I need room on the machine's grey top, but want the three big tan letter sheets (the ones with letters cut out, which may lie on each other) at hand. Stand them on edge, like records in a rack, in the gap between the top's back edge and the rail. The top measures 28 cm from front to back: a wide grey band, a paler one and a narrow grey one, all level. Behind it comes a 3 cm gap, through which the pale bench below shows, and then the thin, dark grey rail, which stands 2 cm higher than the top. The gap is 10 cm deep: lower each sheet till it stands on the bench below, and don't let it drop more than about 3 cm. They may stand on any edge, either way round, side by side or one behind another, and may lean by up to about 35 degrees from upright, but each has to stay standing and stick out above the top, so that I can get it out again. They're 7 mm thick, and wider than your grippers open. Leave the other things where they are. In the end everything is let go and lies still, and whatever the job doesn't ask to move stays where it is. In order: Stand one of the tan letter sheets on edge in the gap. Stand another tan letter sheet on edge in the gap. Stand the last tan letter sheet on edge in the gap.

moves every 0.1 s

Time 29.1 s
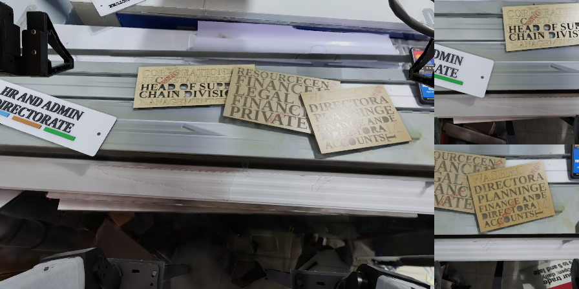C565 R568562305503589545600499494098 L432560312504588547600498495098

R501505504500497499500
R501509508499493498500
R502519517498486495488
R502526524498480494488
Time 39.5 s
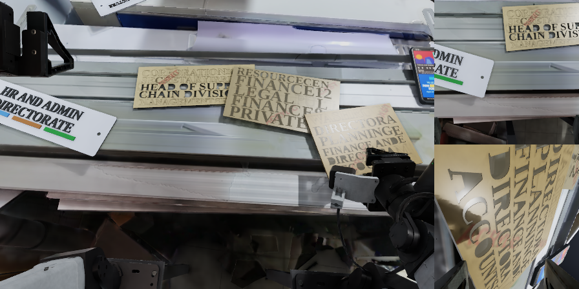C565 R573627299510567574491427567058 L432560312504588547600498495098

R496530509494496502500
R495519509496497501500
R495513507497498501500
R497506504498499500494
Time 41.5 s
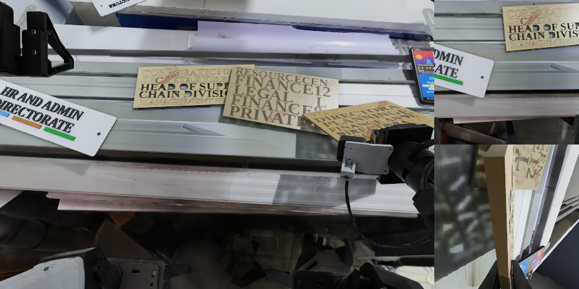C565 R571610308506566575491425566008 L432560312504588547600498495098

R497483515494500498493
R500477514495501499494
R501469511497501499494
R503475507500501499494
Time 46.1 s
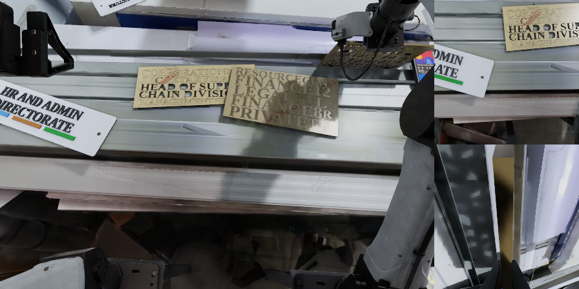C565 R585615370522593529507469595007 L432560312504588547600498495098

R497523498493499499494
R497518496494499499494
R498516496494500499494
R498516497494500500494
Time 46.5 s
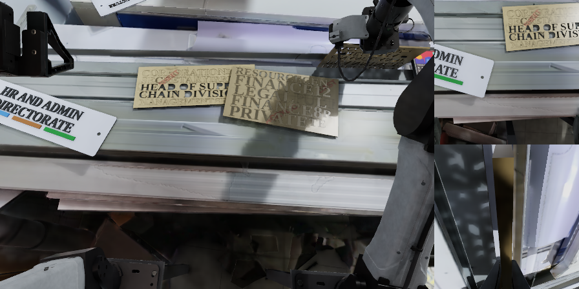C565 R585618371522594527507471595007 L432560312504588547600498495098

R497519497493499500494
R497521496493499500494
R497520495493499500494
R497516494494499500494
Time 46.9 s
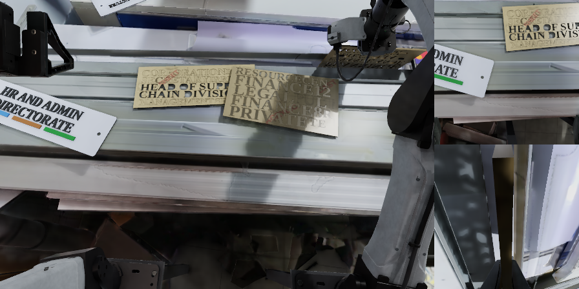C565 R586621372522594525507473596007 L432560312504588547600498495098

R497512494494499499494
R496511494495499499494
R497512494495499499494
R497513493495499500494
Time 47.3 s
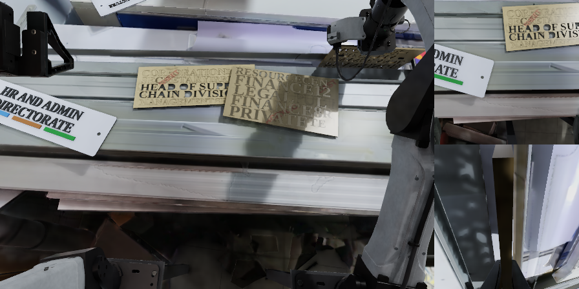C565 R585621372522594525507473596007 L432560312504588547600498495098

R497512493495499500494
R498511493495500500494
R499508495497500500494
R499504498
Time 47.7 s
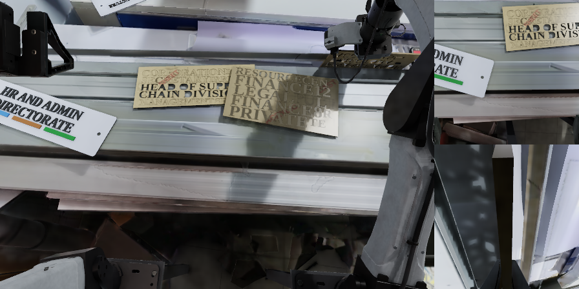C565 R585623370522595521506477597007 L432560312504588547600498495098

hold
hold
R500501499499500500526
R500500499500500500526
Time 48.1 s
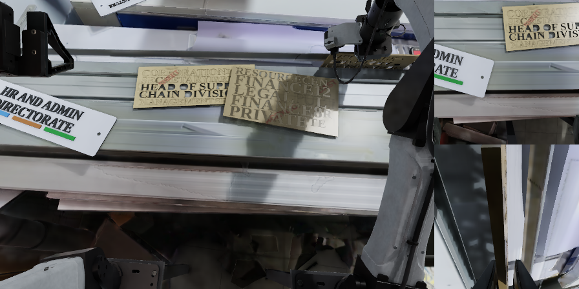C565 R585623370523595521506477597015 L432560312504588547600498495098

R500500499500500500518
hold
hold
R500500500
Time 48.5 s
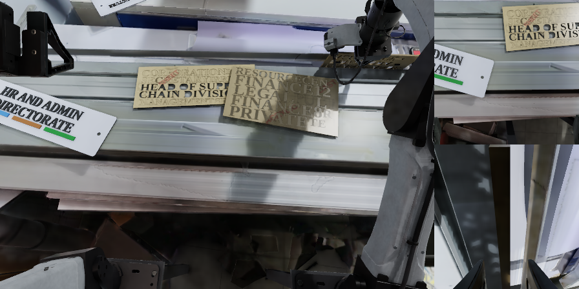C565 R585624370523595520506478597032 L432560312504588547600498495098

hold
hold
R500496501
R500495501
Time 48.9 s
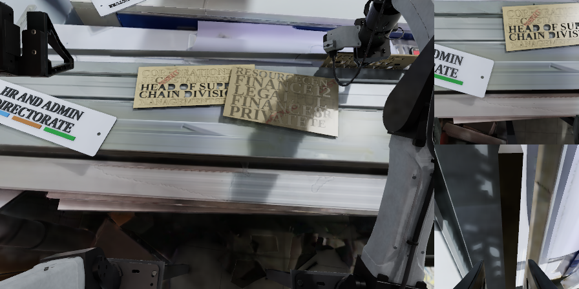C565 R585625370523595520506478597032 L432560312504588547600498495098

R500495501
R500495501
R500495501
R500490500
R500485498
R500472495
R500460493503500500500
R500448496506500499500
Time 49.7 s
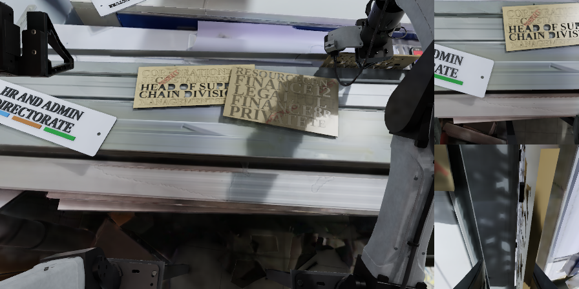C565 R584624367522596516507482598032 L432560312504588547600498495098

R501441497508500499500
R501443494507500499500
R501448491506500499500
R499459481505500500500
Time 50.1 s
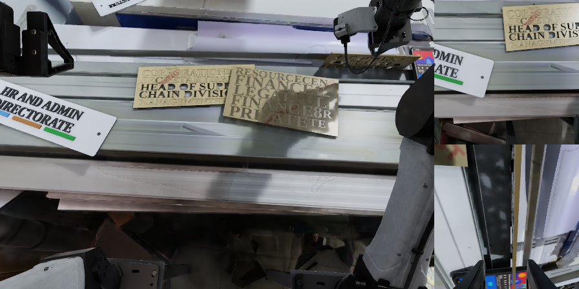C565 R584608363523595521506477597032 L432560312504588547600498495098

R497467471504500500500
R484484477502501502494
R471499490501501505494
R473510500500501505500
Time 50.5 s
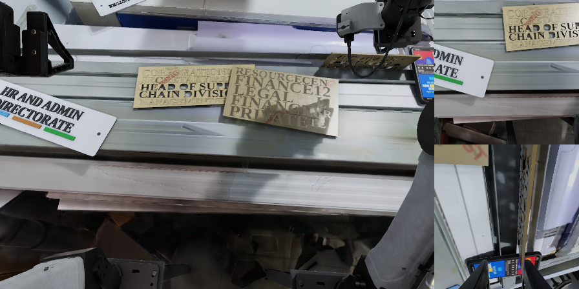C565 R579602357522595523506475597027 L432560312504588547600498495098

R468518504499502506492
R467518509500503507492
R462521513499503508500
R469522510498503507500
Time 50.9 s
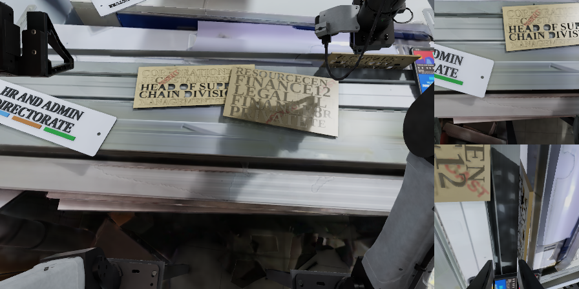C565 R569605359519595524507474596020 L432560312504588547600498495098

R469526513497503507492
R468526515498504508492
R462527517498503509500
R469523513498503508500
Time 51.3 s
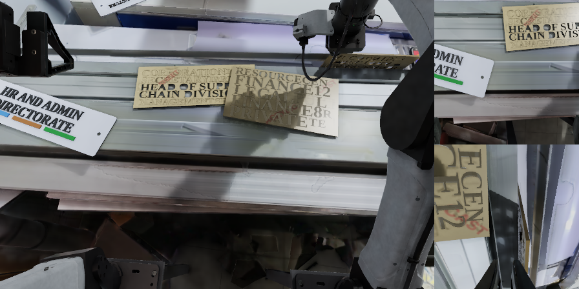C565 R561610362515596523510475596012 L432560312504588547600498495098

R469523513498503508495
R467524514498503508495
R461527515497503508500
R468525510496503507500
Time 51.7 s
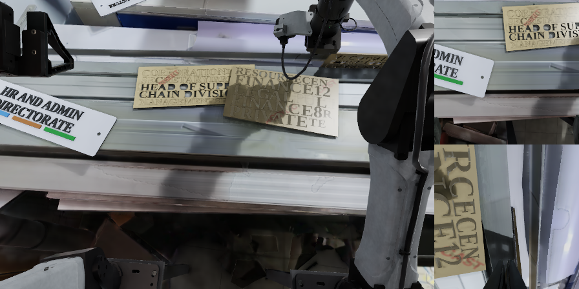C565 R549615367510597523512476596004 L432560312504588547600498495098

R473528509497503507496
R478529509498503506500
R480529509498503506500
R484531509498502505500
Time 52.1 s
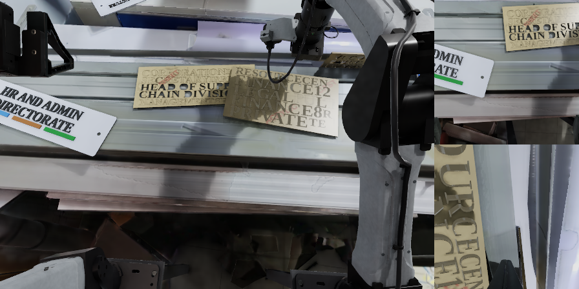C565 R544622368507598521515478596000 L432560312504588547600498495098

R489529507499501504500
R494526506499501503500
R496527500497501502500
R497528497495501502500
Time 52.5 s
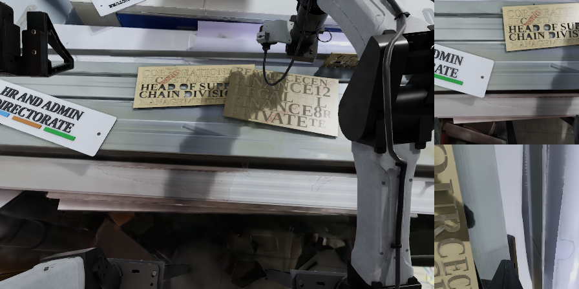C565 R542625371506597524516475596000 L432560312504588547600498495098

R497529496495501502500
R497530496495501502500
R497529495495500502500
R497527495495500502500
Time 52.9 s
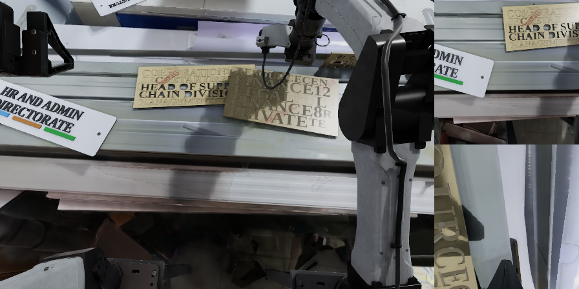C565 R542627371506597524516475596000 L432560312504588547600498495098

R497526496495500502500
R497523496495500502500
R497523496495500502500
R497523496495500502500
R497523496495500502500
R497522496495500502500
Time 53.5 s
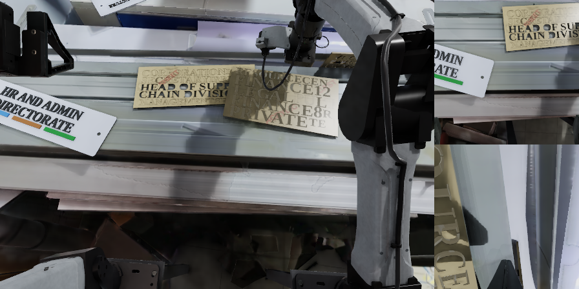C565 R542628371506597524516476596000 L432560312504588547600498495098

R497522496495500502500
R497518497496500502500
R498509499
hold
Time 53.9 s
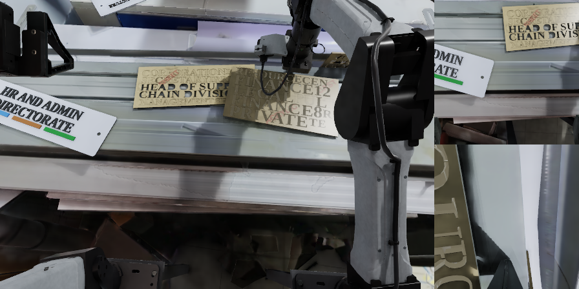C565 R542634370505598519516480597000 L432560312504588547600498495098

hold
hold
R498496495
R497493489
R495494477
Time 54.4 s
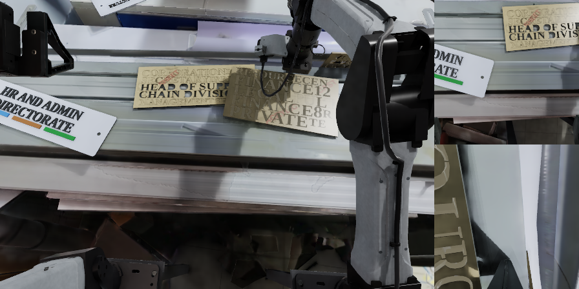C565 R542634369505598521516479596000 L432560312504588547600498495098

R493494466
R491494460
R490494459
R490494459
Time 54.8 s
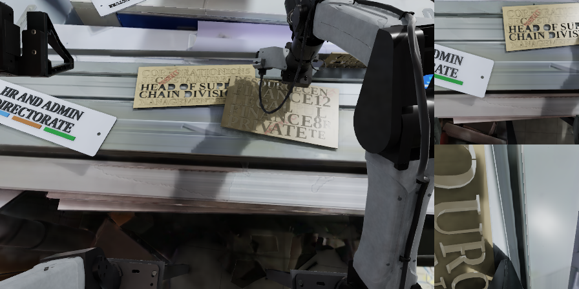C565 R540634358504598521516479596000 L432560312504588547600498495098

R491494460
R492495460
R492494460
R493494465
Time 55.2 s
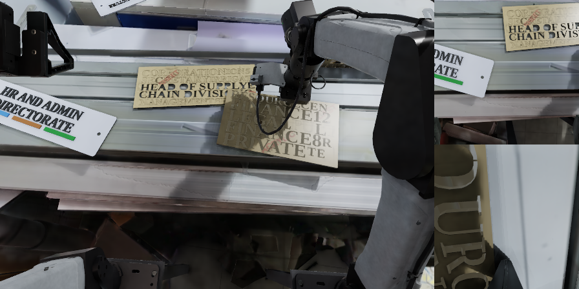C565 R538634346504598520516480597000 L432560312504588547600498495098

R494494471
R496494480
R497494484
R498494489
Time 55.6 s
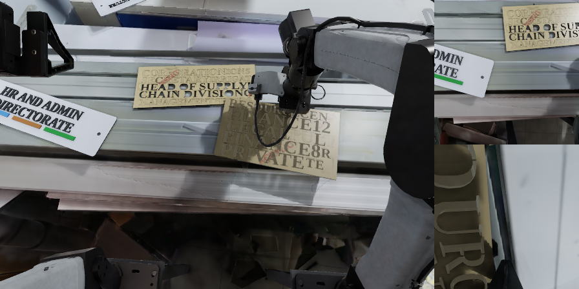C565 R537634341504598520517480597000 L432560312504588547600498495098

R498494491
R499493494
R499493496
R501470504
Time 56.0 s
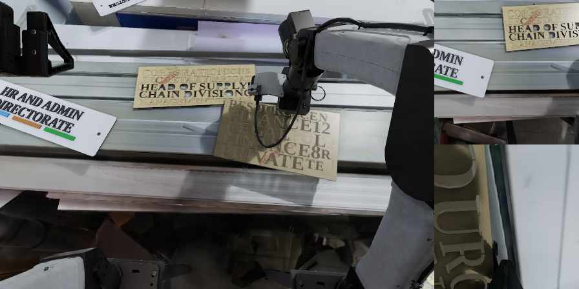C565 R537634341504598520517480597000 L432560312504588547600498495098

R502447511
R497448504511500499514
R492462494522500499509
R494477478518500497505
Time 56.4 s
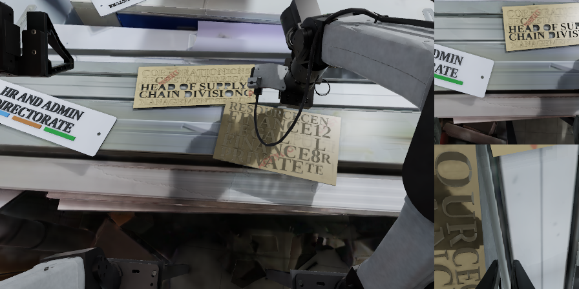C565 R534625338503597526516474595010 L432560312504588547600498495098

R495482468517501495506
R497484468521502494509
R501484470517503494505
R501482470518503494509
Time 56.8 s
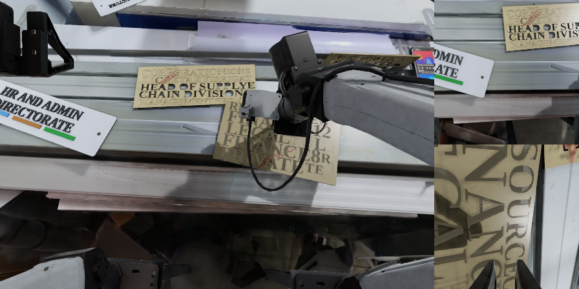C565 R531624327504592540513460591017 L432560312504588547600498495098

R501483471522504494509
R501486473519504495500
R502486472519505495509
R502486471522506494509
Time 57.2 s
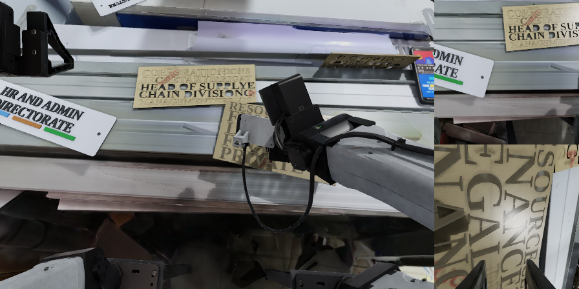C565 R527623316506581558510442581032 L432560312504588547600498495098

R503486474519506495500
R505485474521507495509
R504484472524508496509
R505485475521507496500
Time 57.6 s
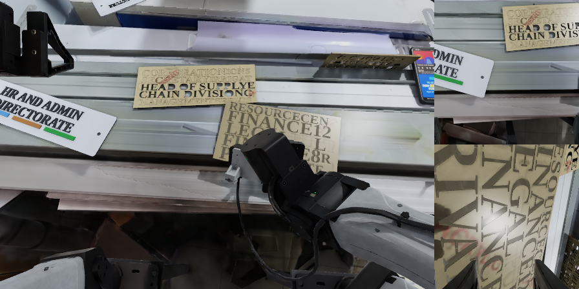C565 R524623305507571570506430571043 L432560312504588547600498495098

R507487479521509497507
R507489483521509498507
R506491482520508498500
R509488491516509499500
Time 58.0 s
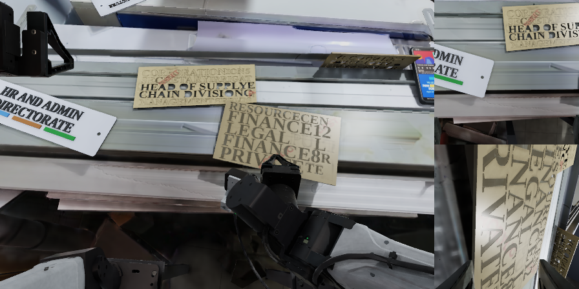C565 R523625296510559580503419559049 L432560312504588547600498495098

R509492498513508501500
R509498501510507501500
R509503499507506499500
R508503499505505498500
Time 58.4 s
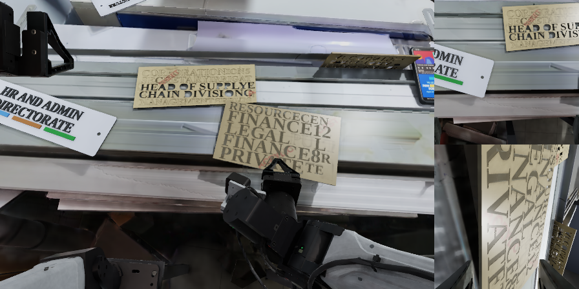C565 R524627295512555583506416554049 L432560312504588547600498495098

R506500500506504499500
R505500501506504500500
R505500500506503500500
R505500500505503499500
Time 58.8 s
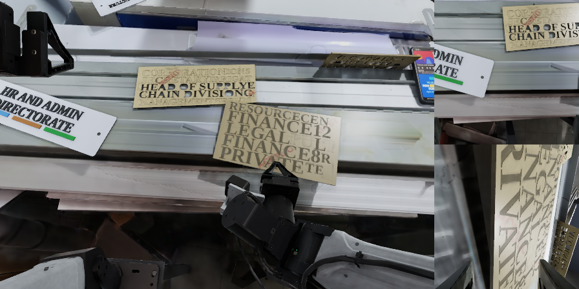C565 R523630294512554583506416553049 L432560312504588547600498495098

R506498501505503499500
R505495502505504499500
R505493502505503499500
R505491502505503500500
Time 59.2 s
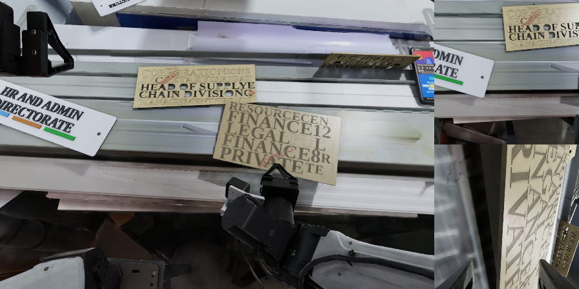C565 R524631294513554583506416553049 L432560312504588547600498495098

R504491503505503500500
R504491503505503500500
R504492502504503500500
R502493502503502500500
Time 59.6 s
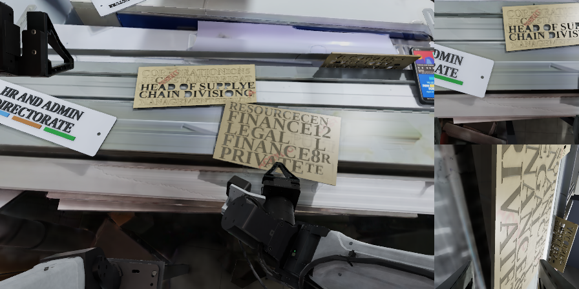C565 R525630294515552584507414551049 L432560312504588547600498495098

R501495501
R500498500
hold
hold
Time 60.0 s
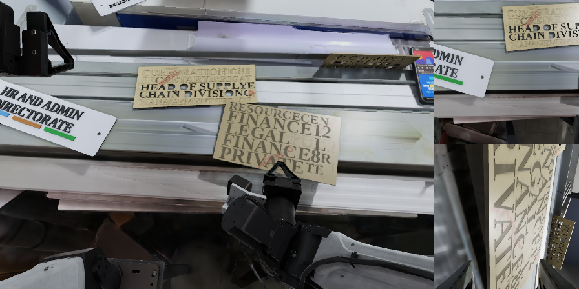C565 R525629294516550585507413549049 L432560312504588547600498495098

hold
R498509509500501501500
R496518517500503501500
R502521520498503497500
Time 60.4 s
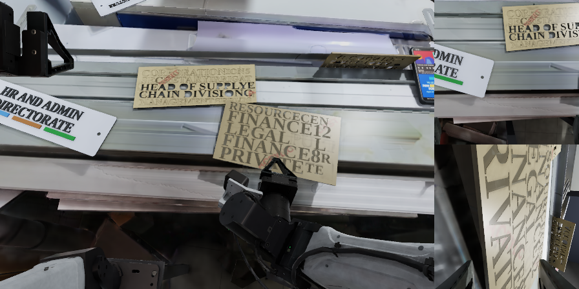C565 R524631297516548586512412547049 L432560312504588547600498495098

R507517521496501495500
R502509520497499498500
R499508515496497497500
R496508508496496497492
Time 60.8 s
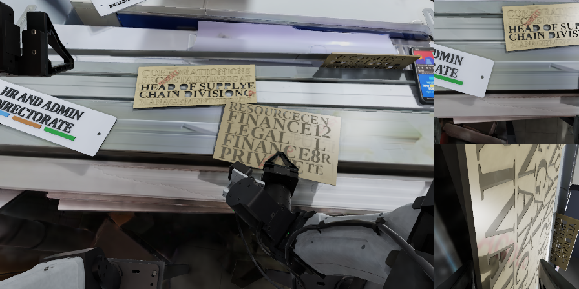C565 R526634302520548585510412547048 L432560312504588547600498495098

R494505505497496499492
R494503504498497500475
R495503504498498500479
R495503504498498501491
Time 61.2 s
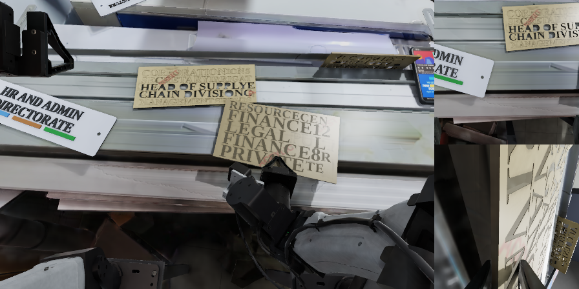C565 R526634302519549585509413548022 L432560312504588547600498495098

R495501504
R496501503
R497500502
R498497501500500500479
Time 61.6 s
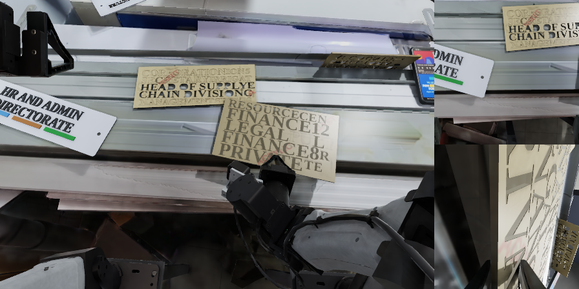C565 R525634304518549585510413548021 L432560312504588547600498495098

R499494500500500500479
R500488498498499499482
R502485495496497498484
R502478498496497499485
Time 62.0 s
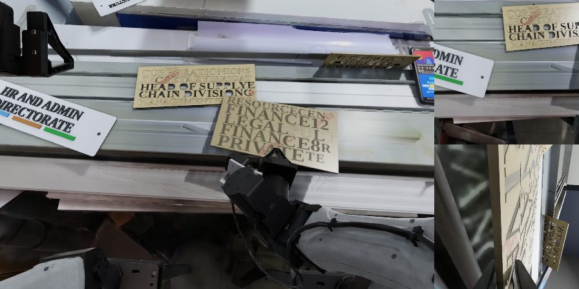C565 R525628305520546587512411545014 L432560312504588547600498495098

R502476500495496499487
R501475503495496498490
R501476506495495499492
R500475506495495500494
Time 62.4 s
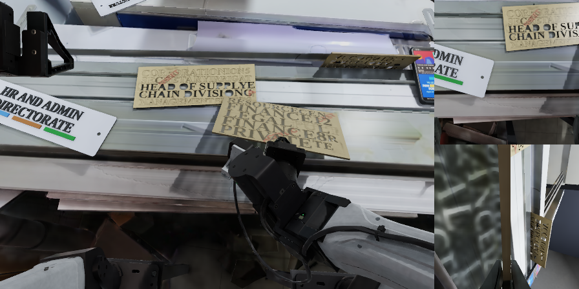C565 R526616308520548585511412547007 L432560312504588547600498495098

R498467506496496499494
R497474504499497500494
R496480504502498502494
R499488502503500502494
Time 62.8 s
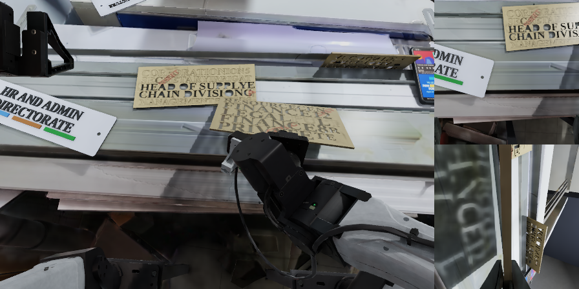C565 R525612309517552584507415552007 L432560312504588547600498495098

R501490502503501501494
R502489502503502501494
R502489502503502502494
R502489502503502502494
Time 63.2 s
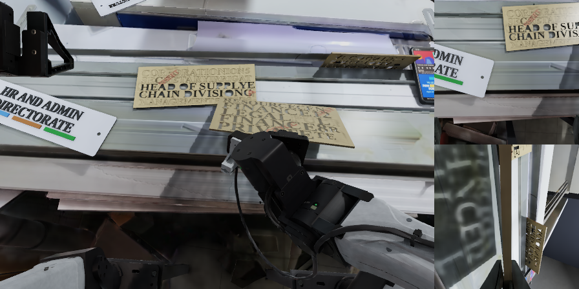C565 R525611309517552584507415552007 L432560312504588547600498495098

R502491502503502501494
R502496501
R503499500
R502499500
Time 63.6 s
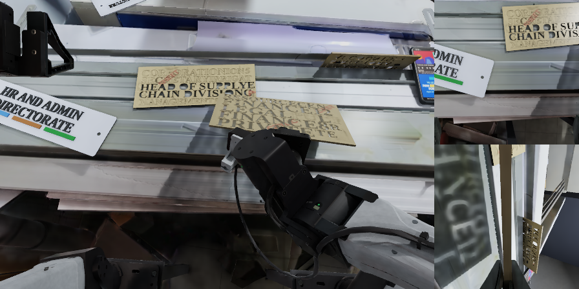C565 R525609309517551585508414550007 L432560312504588547600498495098

hold
hold
hold
hold
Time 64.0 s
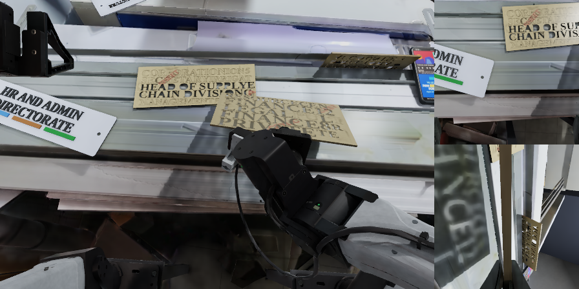C565 R526609309518550585508414550007 L432560312504588547600498495098

hold
hold
R499496506497499501494
R498492512494498501494
R496482527487497502494
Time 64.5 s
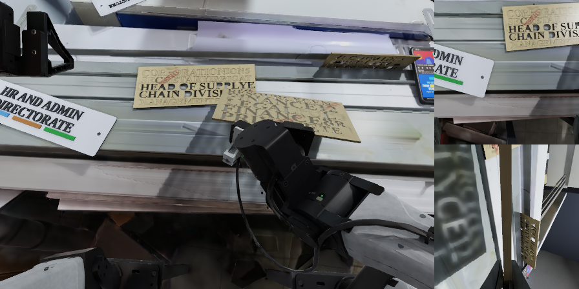C565 R527606312520553582510415552007 L432560312504588547600498495098

R491477537481494502494
R487475545477491503495
R483475546476489505494
R482477545476488506494
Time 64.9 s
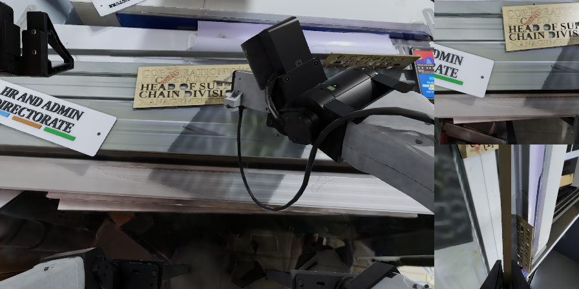C565 R527594326520571568510430570007 L432560312504588547600498495098

R481479545476488507494
R482486543479488507494
R483494542482489507494
R486507537485490506494
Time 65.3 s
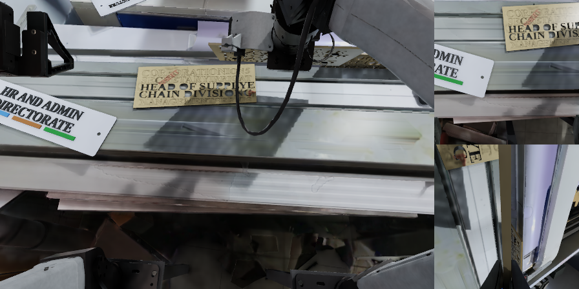C565 R525585342515584553508446584007 L432560312504588547600498495098

R488516535488492505494
R490522532490493504494
R492525531491494504494
R493526529491495504494
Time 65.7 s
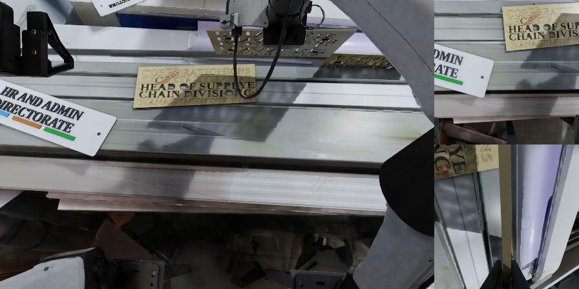C565 R524588353513587547507452587007 L432560312504588547600498495098

R495526528491495504494
R494529522492495504494
R494531518494495504494
R494533512494495503494
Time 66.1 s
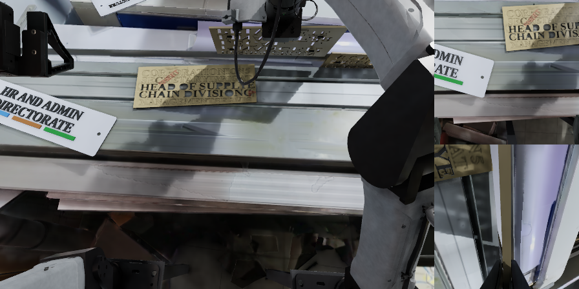C565 R525594360513589543507456589007 L432560312504588547600498495098

R493533513495496504494
R494535514494496504494
R495537515494496504494
R495543516493496504494
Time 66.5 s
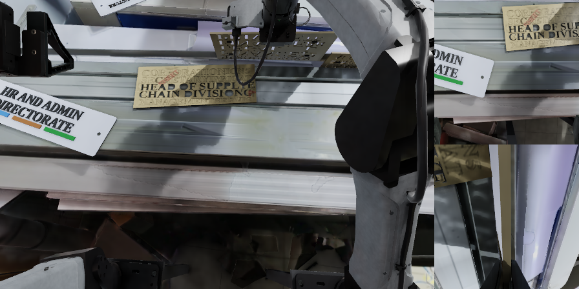C565 R525602365512591540507459591007 L432560312504588547600498495098

R495545515492496504494
R495537511493496504494
R495533509494497504494
R494528507494496504494
